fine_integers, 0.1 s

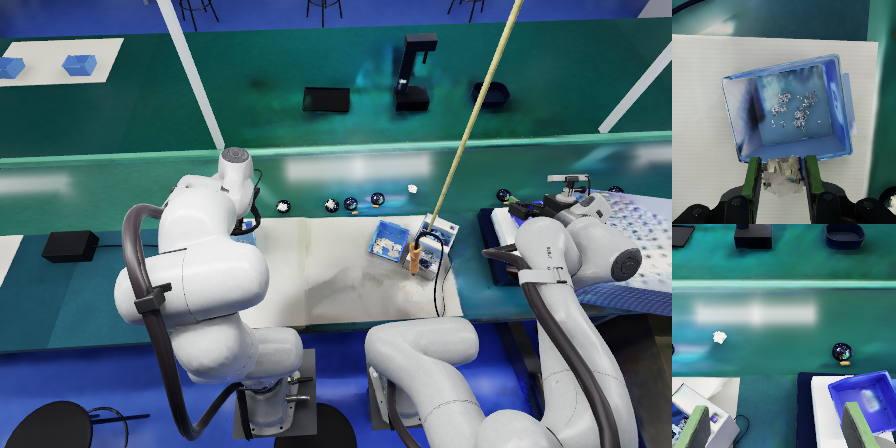R 352 -546 390, 84 1 -55, 1 -100 0, 86. L 449 293 173, -1 21 -98, 100 6 0, 30. Camera -178 6 1176, 52 -3 -85, -6 -100 0
35200,-54649,38987,-27593,-170,-14915,8560,44925,29306,17284,-20444,-21737,-2196,2981

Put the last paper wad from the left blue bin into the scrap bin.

35201,-54649,38989,-27594,-171,-14916,8560,50380,16520,16031,-22972,-19552,-2200,40
